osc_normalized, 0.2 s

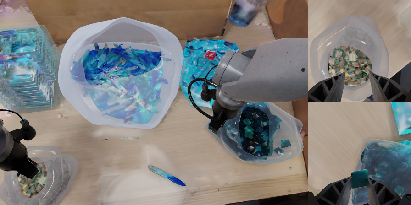R 380 -252 129, 0 -5 -100, 75 -66 3, 16. L 307 279 175, 0 0 -100, -68 -73 0, 30. Camera 97 -15 843, 46 -7 -88, -14 -99 0

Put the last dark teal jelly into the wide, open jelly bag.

[-0.036, -0.318, 0.017, 0.059, 0.003, -0.299, 0.65, 0.000, 0.000, 0.000, 0.000, 0.000, 0.000, 0.29]
